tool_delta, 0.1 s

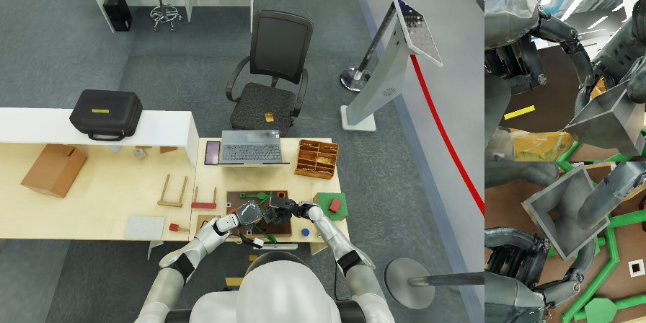R 122 1149 313, -71 52 -48, -35 34 87, 54, tips 25 103 129, 19 163 137, 2 107 74, -20 110 78, -39 109 74. L 88 1145 315, 47 81 34, -66 58 -48, 47, tips 55 -105 119, 61 -158 129, 28 -105 68, 7 -114 72, -12 -119 68. Camera 1291, -1 89 46, 100 1 0

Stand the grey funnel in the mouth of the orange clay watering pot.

R500506489495503499454t500500500m500500500 L481501481496499496505t500500500i500500500
